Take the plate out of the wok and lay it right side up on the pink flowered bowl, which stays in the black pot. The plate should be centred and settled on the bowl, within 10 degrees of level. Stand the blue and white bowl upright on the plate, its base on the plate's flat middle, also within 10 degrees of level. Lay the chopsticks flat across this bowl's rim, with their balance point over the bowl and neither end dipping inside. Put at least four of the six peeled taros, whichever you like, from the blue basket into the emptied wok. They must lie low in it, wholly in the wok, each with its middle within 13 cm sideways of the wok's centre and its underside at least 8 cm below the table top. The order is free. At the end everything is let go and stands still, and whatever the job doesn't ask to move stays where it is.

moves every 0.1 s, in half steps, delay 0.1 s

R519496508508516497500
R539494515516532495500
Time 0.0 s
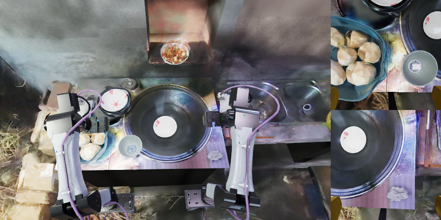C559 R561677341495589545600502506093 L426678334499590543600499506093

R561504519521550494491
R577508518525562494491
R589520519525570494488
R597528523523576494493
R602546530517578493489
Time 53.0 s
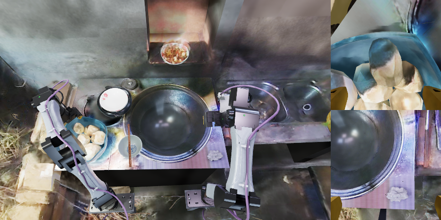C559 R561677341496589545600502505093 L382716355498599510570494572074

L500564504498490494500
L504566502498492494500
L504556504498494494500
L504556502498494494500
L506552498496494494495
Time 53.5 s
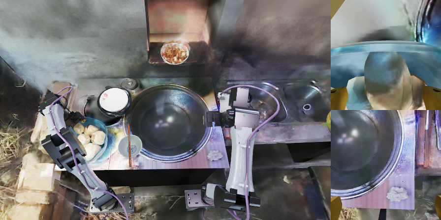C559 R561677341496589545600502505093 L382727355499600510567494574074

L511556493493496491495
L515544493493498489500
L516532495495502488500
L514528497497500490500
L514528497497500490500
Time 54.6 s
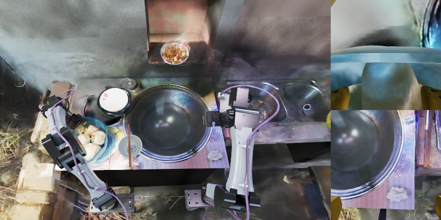C559 R561677341496589545600502505093 L383732355500600510567493574062

L509522493495500492460
L509522493493500491460
L509522493495500492460
L509522493495500492490
L509522493495500492490
L515486483491500491490
L522448472489500491490
L518414475494498498490
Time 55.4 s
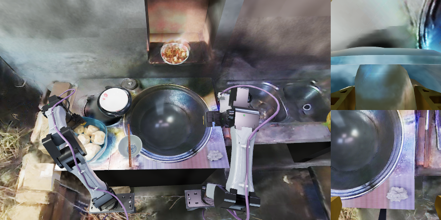C559 R561677341496589545600502505093 L383732355500600510567493574055

L514380477504496506490
L516374471507496515490
L525372462510494523490
L537358467520496530490
L542356473528498532490
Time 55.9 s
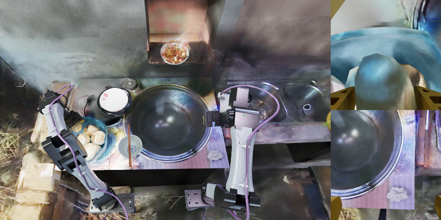C559 R561677341496589545600502505093 L385720353496599511567495574055

L540378479526500528490
L531400482524498522490
L520446496515500511490
L514482505508502501490
L505488508506502500490
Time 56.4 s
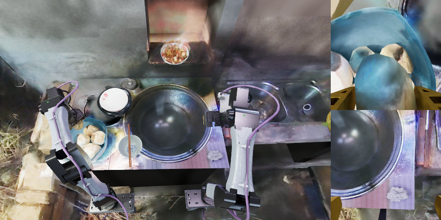C559 R561677341496589545600502505093 L392706350487597519570495571055

L504486506508500501490
L504486506508500503490
L504484506508500503490
L502480506508500503490
L502478506508500503490
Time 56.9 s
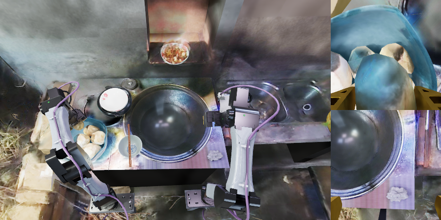C559 R561677341496589545600502505093 L393707350488597519570495571055

L502478506508500503490
L502478506508500503490
L502478506508500503490
L502478506508500503490
L502478506508500503490
L502478506508500503490
L502478506508500503490
L502480506508500503490
L502480504508500503490
L500480502506500502490
L500482502506498502490
L500482500
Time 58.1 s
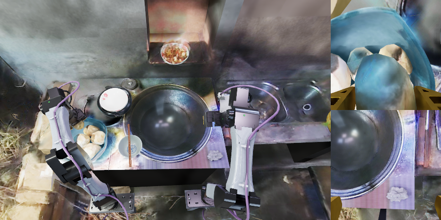C559 R561677341496589545600502505093 L393707351487597520571495571055

L500482500
L500482500
L500482500
L500482500
L500482500
L500484500
L500488500
L500496500
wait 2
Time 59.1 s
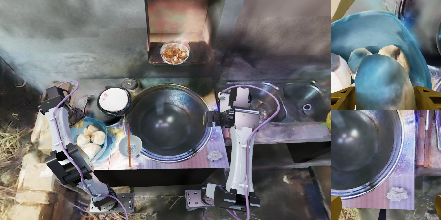C559 R561677341496589545600502505093 L393705351486597522570494571055

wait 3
L526486506506502498490
L551468512514500499490
L593470521516508495490
L620480527515514493490
L642504529509520489490
L652518534505524488490
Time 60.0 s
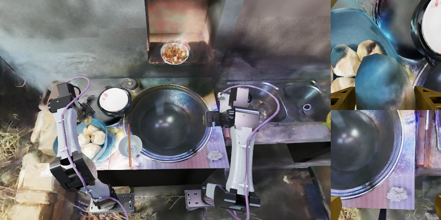C559 R561677341496589545600502505093 L408697355488594533575487565055

L655522540503524488490
L655514548507524488490
L654518558509524489490
L653526570509524491490
L653540578509524493490
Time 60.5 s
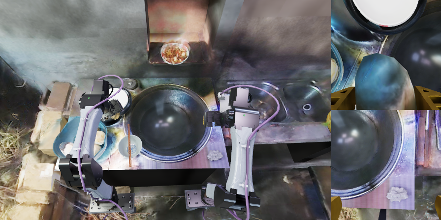C559 R561677341496589545600502505093 L442697363501592539587479545055

L652552582508524495490
L644572579508524495490
L636584581510522497490
L618614577508520501490
L607638574504518502490
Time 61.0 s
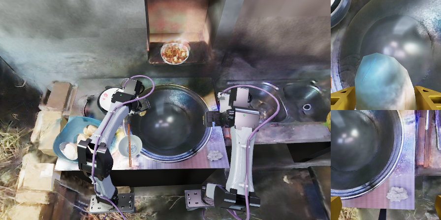C559 R561677341496589545600502505093 L474707374513590541593474526055

L585664567500516506490
L566684557495514510490
L544692554495512512490
L530694550497510512490
L518692552499508514490
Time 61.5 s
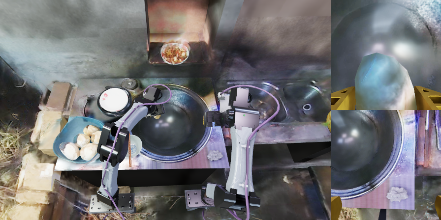C559 R561677341496589545600502505093 L491735384517591538596476516055

L514690553501506514490
L508688547501506514490
L507680545503504512490
L503656536503504510490
L500638528503504510490
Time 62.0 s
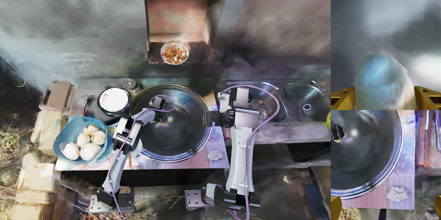C559 R561677341496589545600502505093 L494769390514593534597480515055

L496610520503504510490
L495594514503504508490
L490586505501504508490
L486588497499504510490
L486586477491504507490
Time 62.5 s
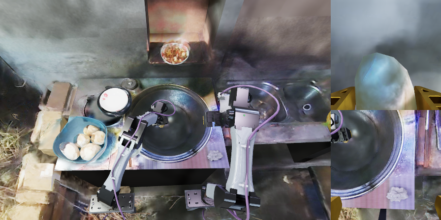C559 R561677341496589545600502505093 L496783394514593535597480514054

L487582463487506507490
L487568465488506505490
L488560469490506505490
L486560469490506505490
L484560469489506507490
L484560469489506507490
L484560469489504507490
L484560469489504507490
L484560469489504507490
L484560469489504507490
L484560469489504507490
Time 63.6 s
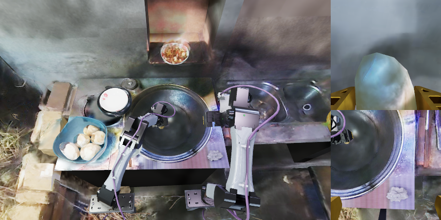C559 R561677341496589545600502505093 L496787393514593534597481514054

L484556469489504507490
L488540475492504505490
L493518487
hold
L500496502
